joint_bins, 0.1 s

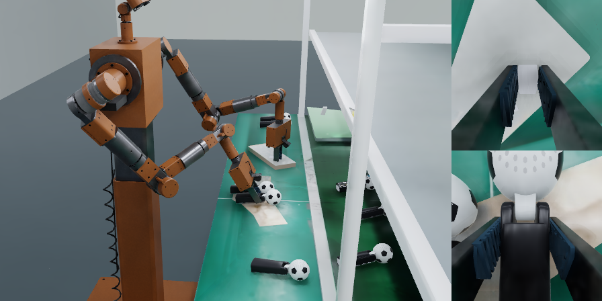R joints 123 -112 -126 -73 -17 90 43, 452 38 31, 51 -3 -86, -7 -100 -1, 38. L joints -118 -75 108 -87 -24 109 7, 519 447 36, 0 -1 -100, -42 -91 1, 19. Camera 522 -1775 875, -10 93 -34, 99 11 0

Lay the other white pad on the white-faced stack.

128 128 128 128 128 128 128 0 130 128 127 127 128 128 127 29
